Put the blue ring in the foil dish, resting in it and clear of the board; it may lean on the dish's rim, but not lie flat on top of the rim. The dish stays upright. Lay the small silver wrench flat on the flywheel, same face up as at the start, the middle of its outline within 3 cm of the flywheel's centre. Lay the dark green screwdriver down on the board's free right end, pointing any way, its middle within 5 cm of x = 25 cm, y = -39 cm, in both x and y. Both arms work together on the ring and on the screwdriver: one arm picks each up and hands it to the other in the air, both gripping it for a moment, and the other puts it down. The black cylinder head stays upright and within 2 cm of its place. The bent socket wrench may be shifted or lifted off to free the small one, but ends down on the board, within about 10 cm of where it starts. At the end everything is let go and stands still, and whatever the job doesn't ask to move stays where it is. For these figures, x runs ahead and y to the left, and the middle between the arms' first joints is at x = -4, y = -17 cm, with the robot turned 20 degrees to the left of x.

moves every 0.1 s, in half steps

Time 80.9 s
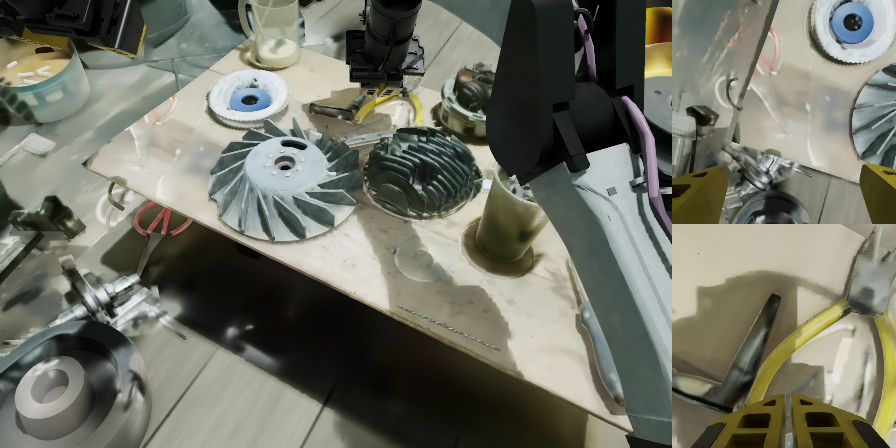C549 R520609407498593536600500504002 L439573374508588547599500483071

R508454464490470499500
R507452462490470499500
R510454465490474499500
R512458465490476499500
R512462465490478499500
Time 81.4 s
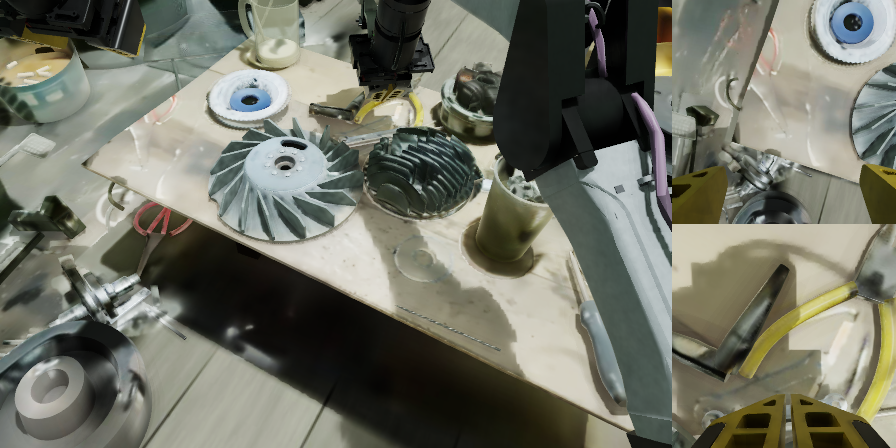C549 R521608403495595530598499518002 L439573374508588547599500483071

R512460467490478499500
R510458469492482501500
R508456474494486502500
R505454482498492504500
R503452486500494504500
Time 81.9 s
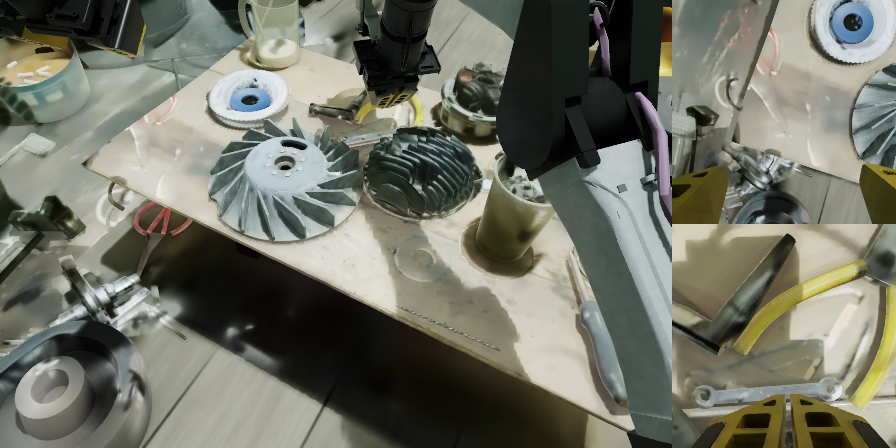C549 R522608400495597524597499526002 L439573374508588547599500483071

R503454490502496504500
R503454490502496504500
R502458494
R500466496
R500482498
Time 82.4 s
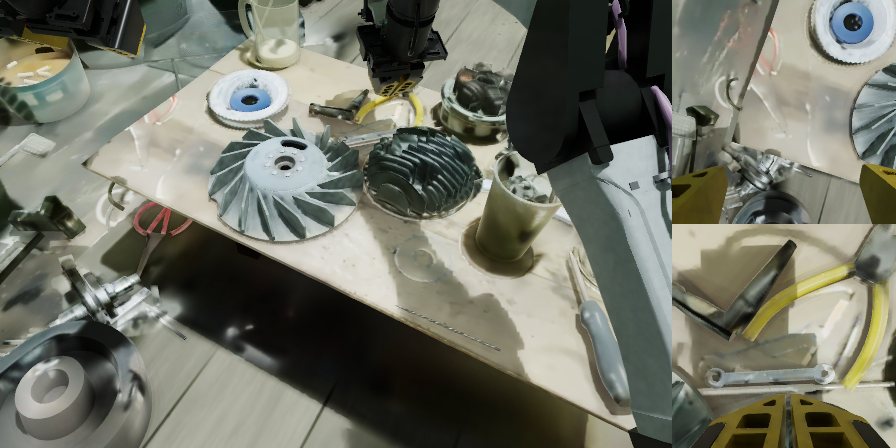C549 R522602399493596525596500527002 L439573374508588547599500483071

hold
R500510498
R500510500
R500510500
R500510500
R500508500
R500510500
R500508500
R500508500
R500508500
R500524498496500498500
R500540494492500497500
R503554492488500495500
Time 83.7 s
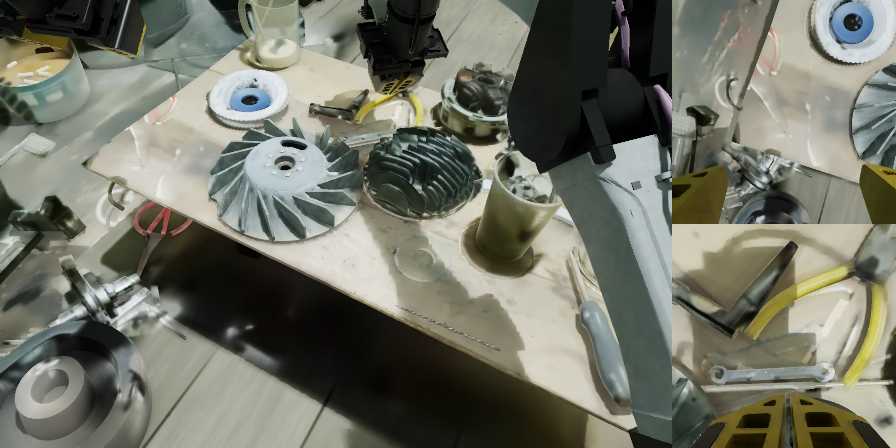C549 R522602399492597525596501528002 L439573374508588547599500483071

R503568488486500495500
R503576486484500495500
R503574486484500495500
R501562490488500495500
R501556492488500495500
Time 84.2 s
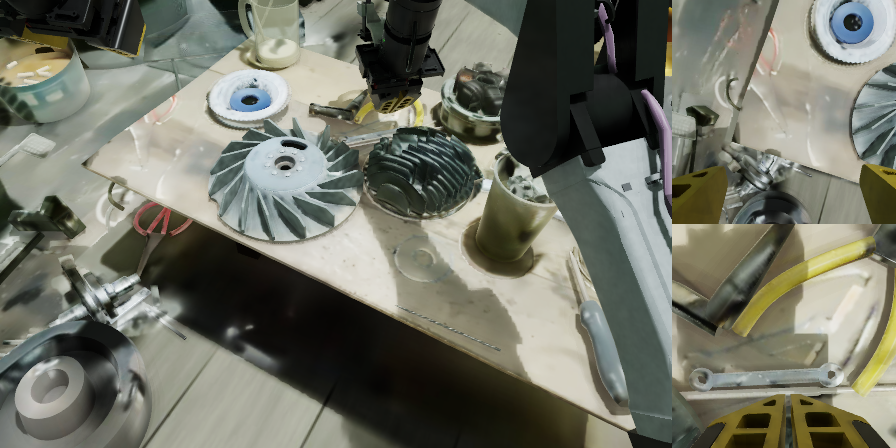C549 R523609398494598520596500527002 L439573374508588547599500483071

R501550492490500497500
R501550492490500497500
R501546490490500497500
R501548490490500495500
R501554488488500495500
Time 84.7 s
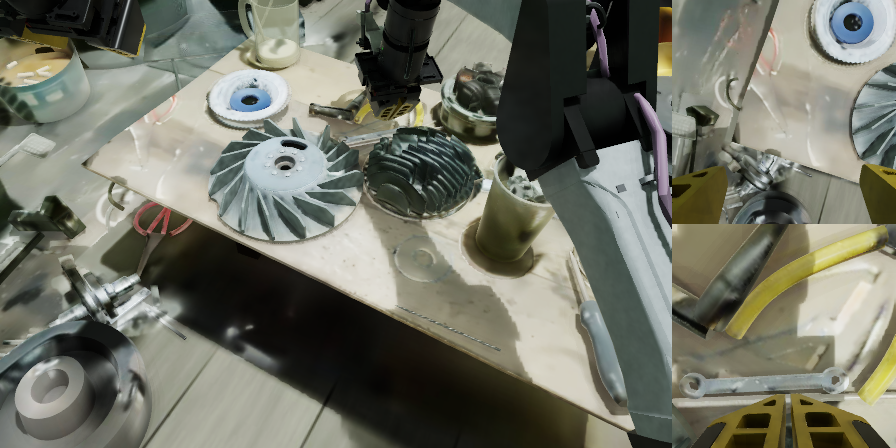C549 R523612397495598518596500527002 L439573374508588547599500483071

R501550488488500495500
R501542490490500497500
R501530492494500498500
R500522494
R500520494
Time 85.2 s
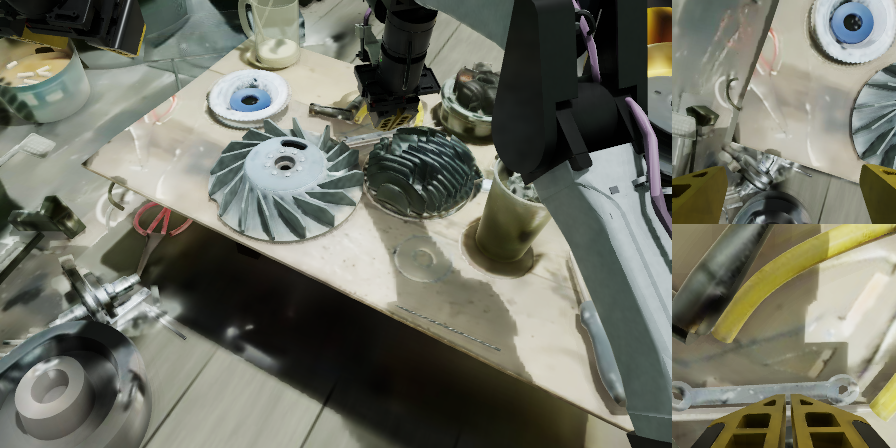C549 R523616397496599515596500527002 L439573374508588547599500483071

R500518494
R498516494
R498516494
R500516494
R502514496
R502512496
R500506498
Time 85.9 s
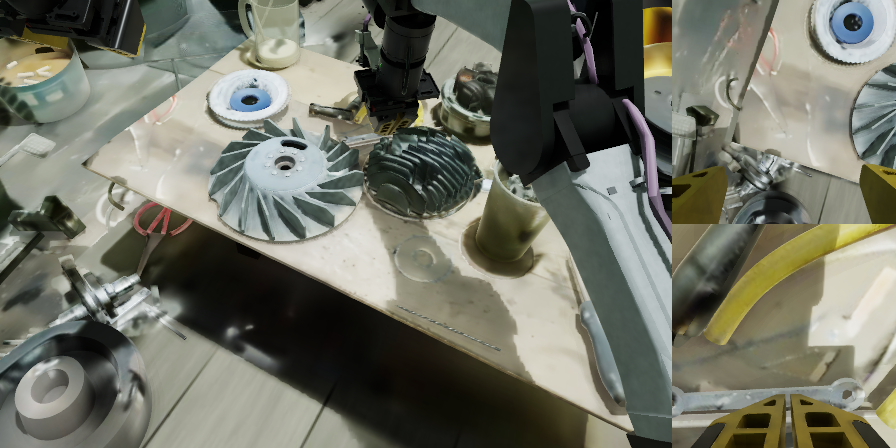C549 R523618396496599514596500527002 L439573374508588547599500483071

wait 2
R500504498
R500508500
R498508504500496500500
R497508510502494500500
R495508514504490502500
R493508518506488502500
R491508517508486503500
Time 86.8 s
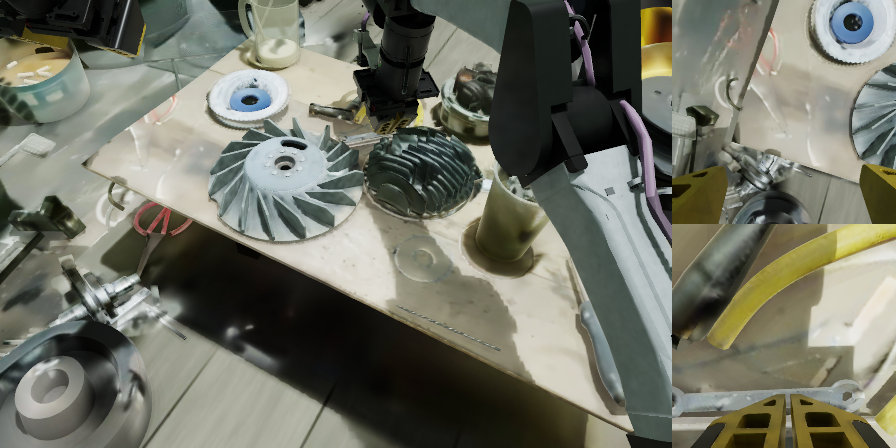C549 R523618397496599515595499530002 L439573374508588547599500483071

R487510521510484505500
R486510523510484505500
R487510521510484505500
R489512515506488504500
R491512511504492504500
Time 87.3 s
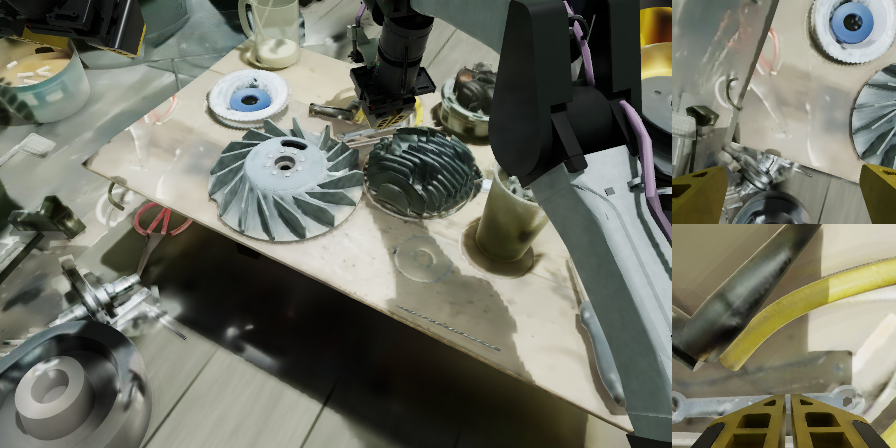C549 R521618400493598520593499537002 L439573374508588547599500483071

R494512506502494502500
R496512506
R496512504
R496512504
R496512502
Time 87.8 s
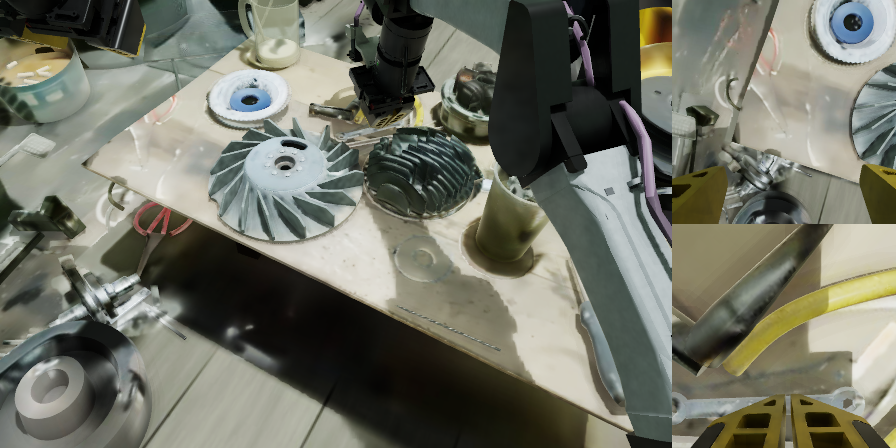C549 R521618401493598521592499538002 L439573374508588547599500483071

R498512500
R498512500
R500512498
R500512496
R500510496
R502510496
R500492498500500502500
R500472502504500502500
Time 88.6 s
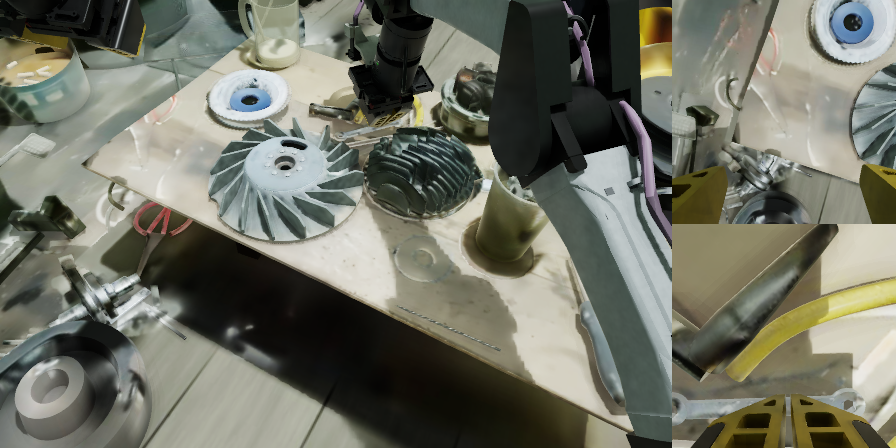C549 R520618401491597522592500539002 L439573374508588547599500483071

R498450506508500505500
R497428508512500505500
R495410512516500505500
R495392514520500507500
R495392514520500507500
R495394514520500507500
R495394516520500505500
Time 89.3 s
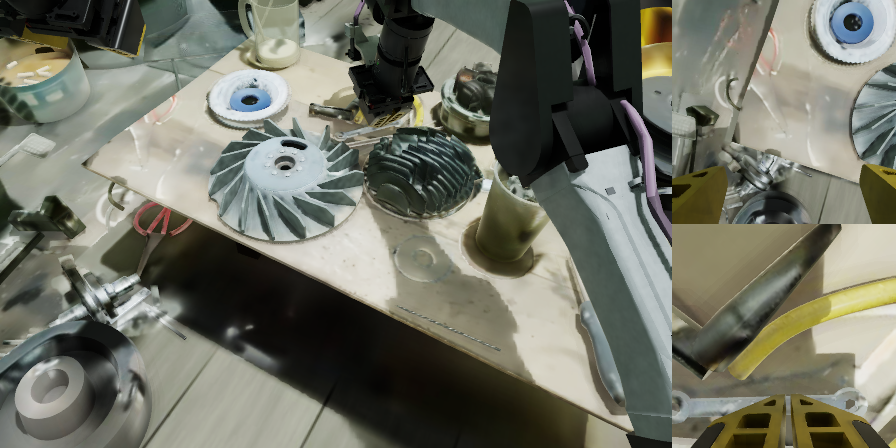C549 R520618401490597521592501539002 L439573374508588547599500483071

R497394516520500505500
R497394516520500505500
R497394516520500505500
R497396518520502505500
R497404518520502505500
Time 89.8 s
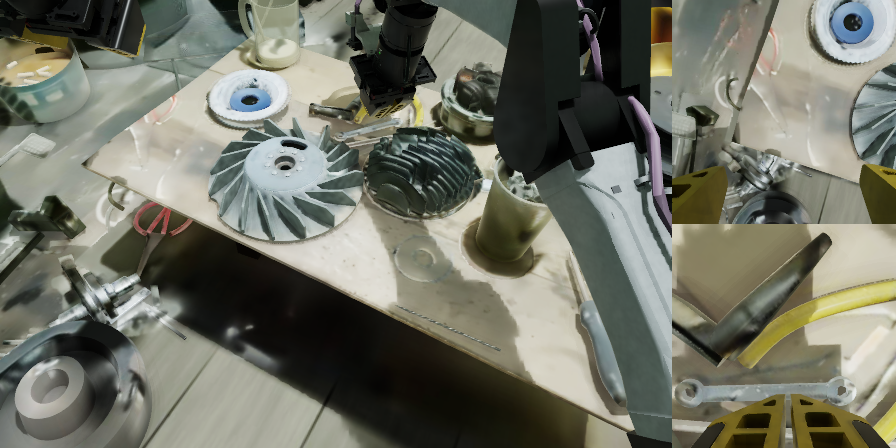C549 R520612402489596524592500539002 L439573374508588547599500483071

R497428514516500505500
R500462506508502503500
hold
R502522500
R502524500
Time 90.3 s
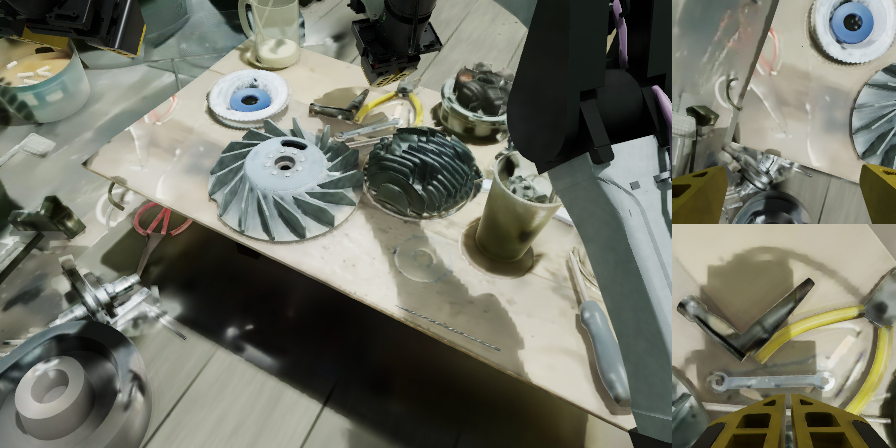C549 R519601404487594531592500539002 L439573374508588547599500483071

R502524500
R502524500
R502524500
R502522498
R502518498
R500508498
hold
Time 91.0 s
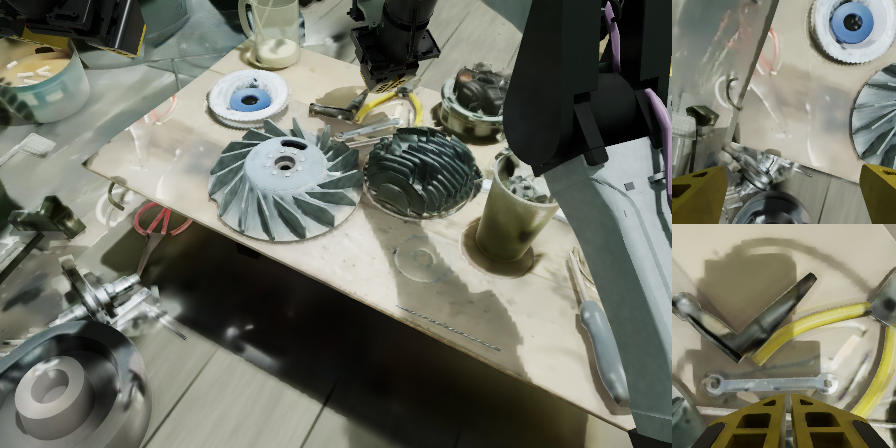C549 R519604403487595530592500539002 L439573374508588547599500483071

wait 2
R504502500502510500506
R508500503502522500506
R510498503504530502507
R507480511508532503505
R507476511510534503507
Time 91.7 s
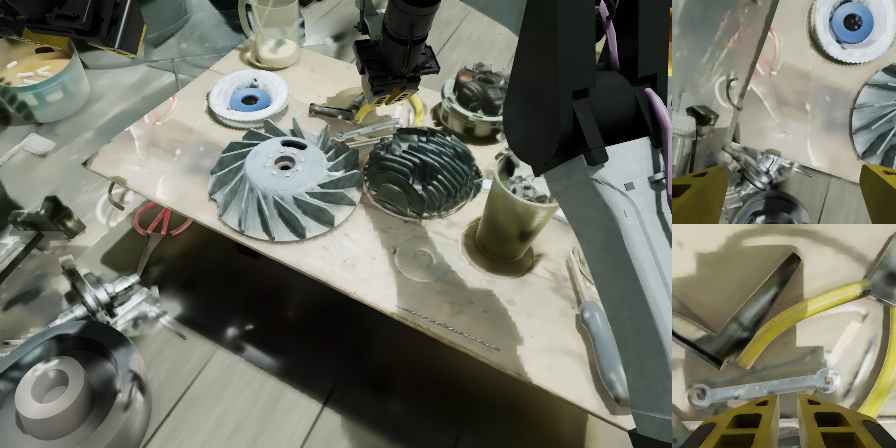C549 R521609403492596528597501526010 L439573374508588547599500483071

R507462513514534505500
R507462513514538505507
R509458511514540503505
R507444517518540503508
R507444517518540503505
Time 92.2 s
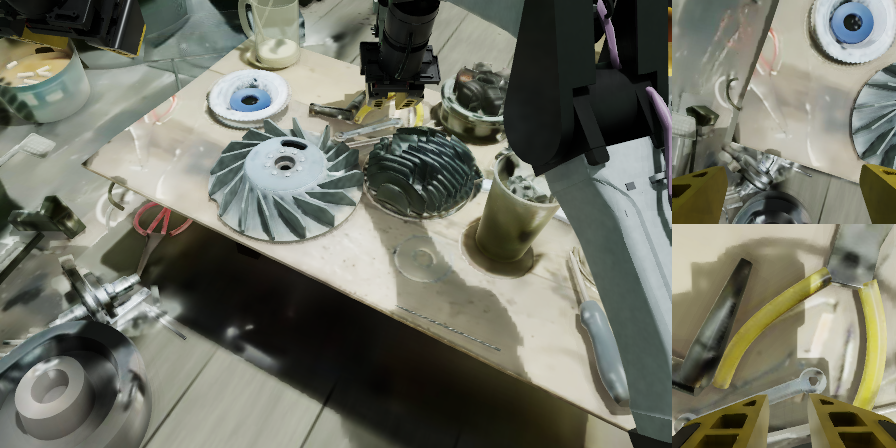C549 R524611404498595530600501503021 L439573374508588547599500483071

R505444514518540505508
R503446512518540505505
R505446512518540503508
R505446512516540503505
R505446510516540503507
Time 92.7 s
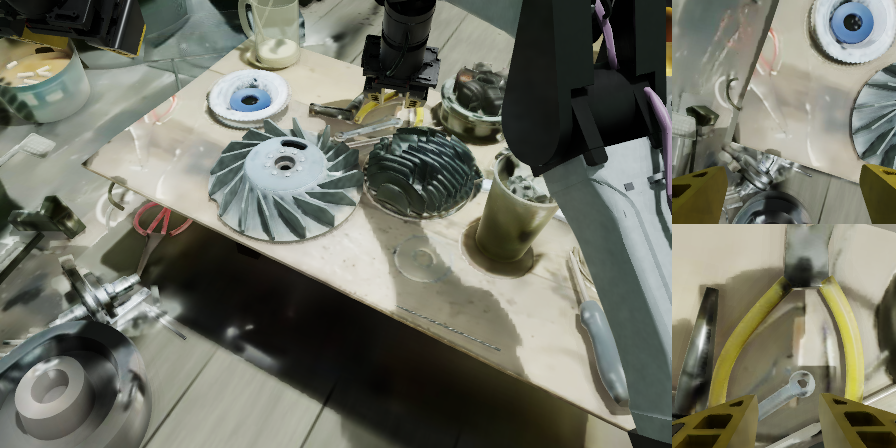C549 R526609405505594534598503479033 L439573374508588547599500483071

R505448512516538503505
R508466507510536501507
R508474503508536501505
R508484503506538498507
R510498495502538498505
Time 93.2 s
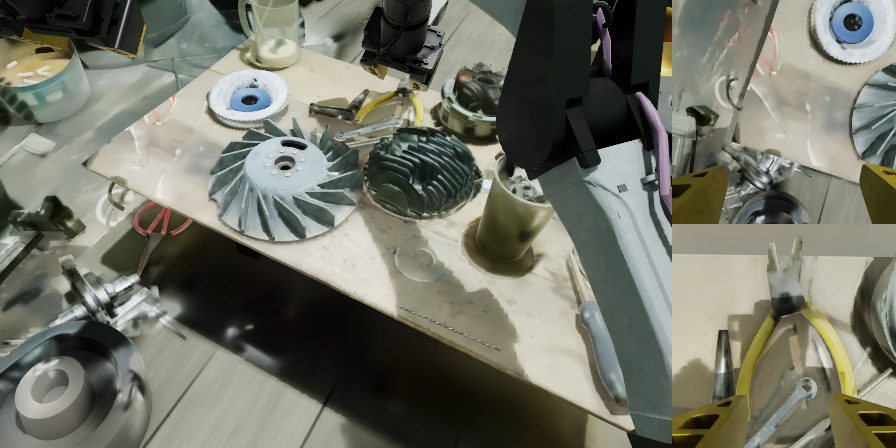C549 R527603408510592539590508458043 L439573374508588547599500483071

R509506493500528496500
R507506488498518496500
R505500490498508494500
R502496494500504494500
R500496498
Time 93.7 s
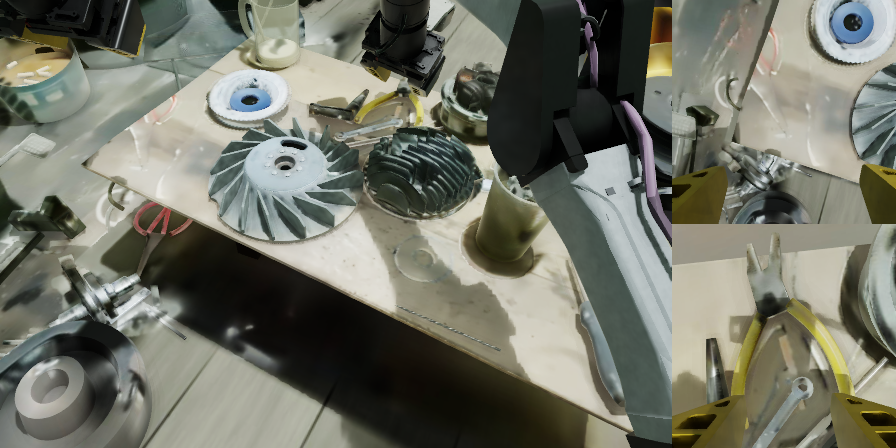C549 R528604407513592537586508449044 L439573374508588547599500483071

hold
hold
hold
hold
hold
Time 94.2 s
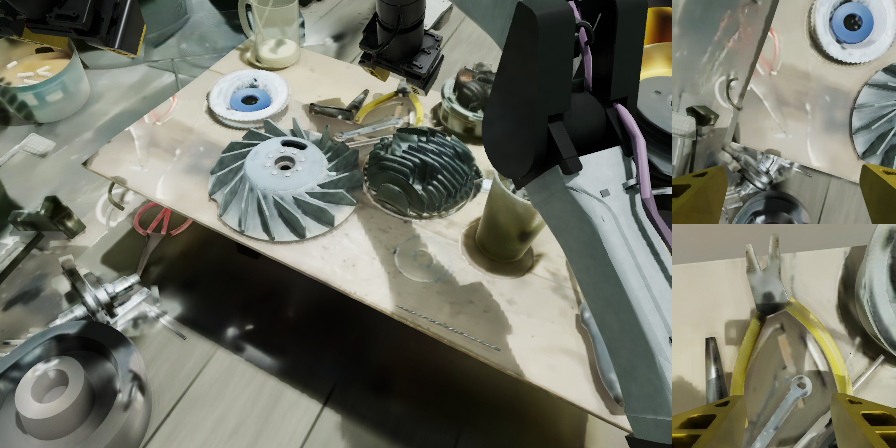C549 R528604407515592537586506449044 L439573374508588547599500483071

hold
hold
hold
R500516500498500500495
R498532498494500500495
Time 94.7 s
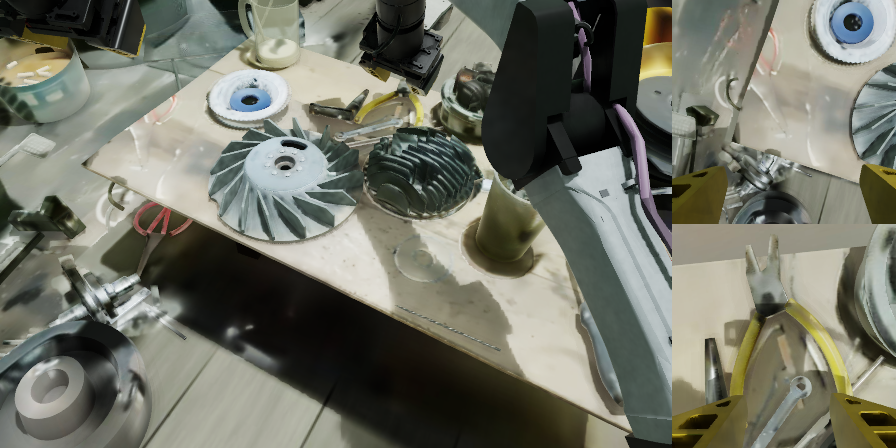C549 R528604407516592537586506449042 L439573374508588547599500483071

R498548498490500497490
R496556496488500497490
R501552490488500497491
R503540480488500497500
R501518486494500498500
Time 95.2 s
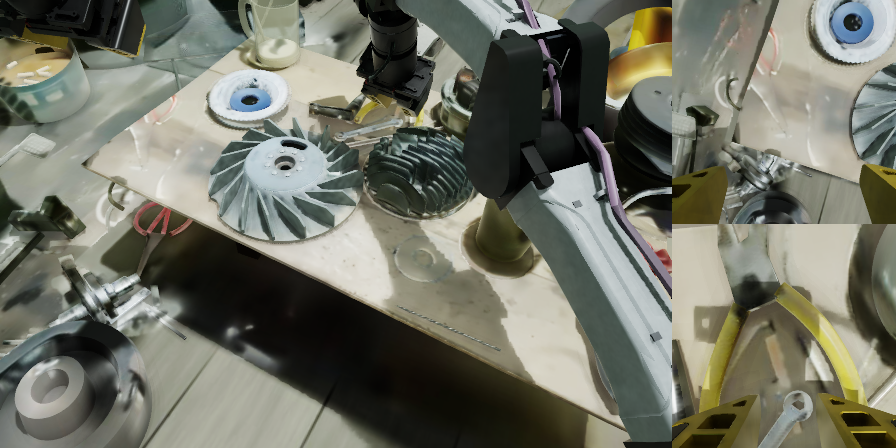C549 R529616406519594530586499449029 L439573374508588547599500483071

R501512490496500500500
R496484502
R498488500
R498494498502500502500
R500498496
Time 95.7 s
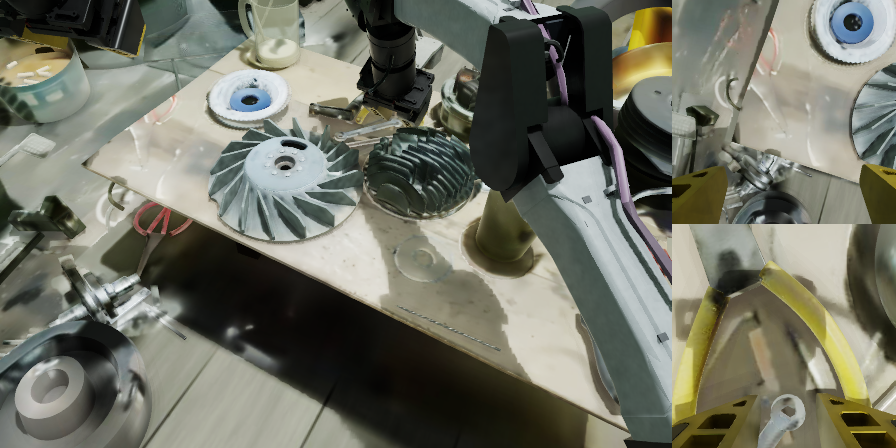C549 R529619405519594529586498449029 L439573374508588547599500483071

R502504494498500502500
R503506492
R503506492
R501506492
R501506492
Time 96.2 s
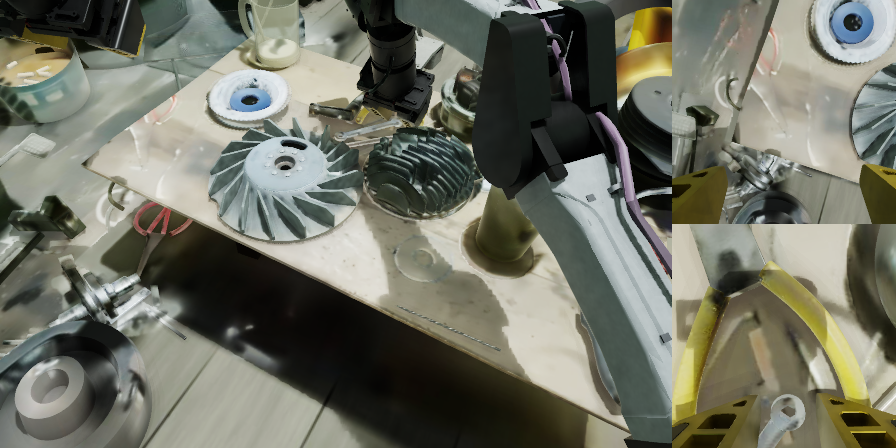C549 R529619405519594529586498449029 L439573374508588547599500483071

R503506492
R503506492
R503506492
R501504492
R501504492
R501506492
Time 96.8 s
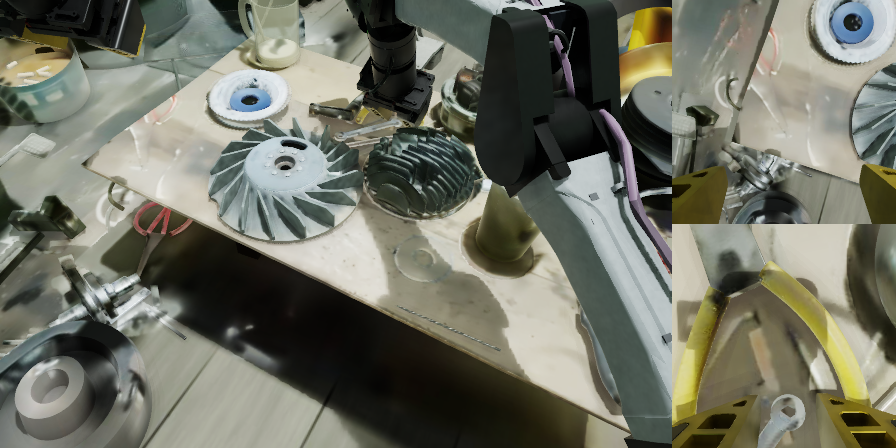C549 R529619405519594530586499449029 L439573374508588547599500483071

R501504492
R499504492
R498504494
R498504496
R498504496
R498504496
R498504496
R498504496
R500502496
R500502496
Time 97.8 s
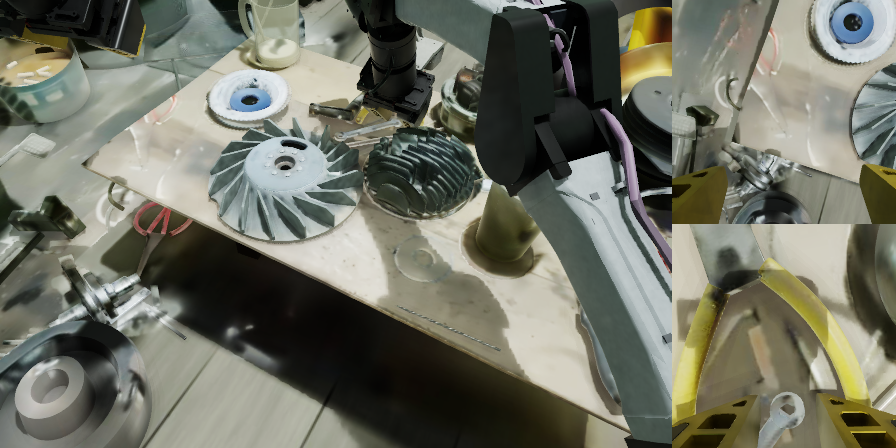C549 R529619404519594529586499449029 L439573374508588547599500483071

hold
hold
hold
R502502502
hold
R500502506500500498495
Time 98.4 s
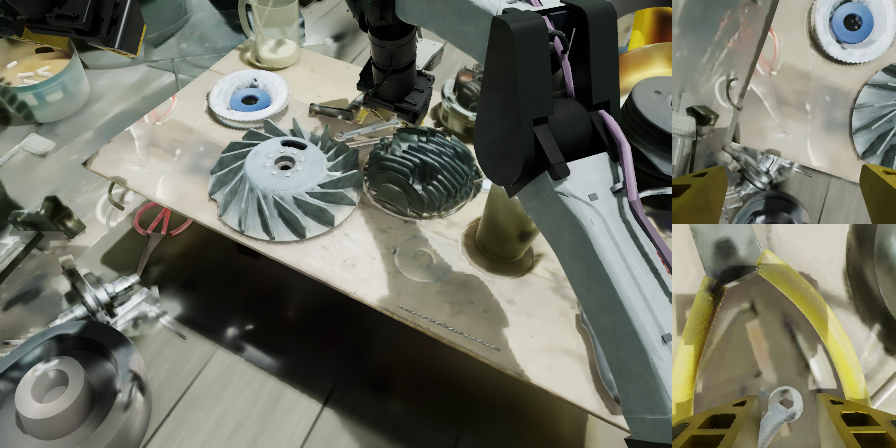C549 R529619404518594528586499449028 L439573374508588547599500483071

R500502506502500498495
R502502506502500498494
R504502504502500498494
R504502504502500498494
R504502504502500498494
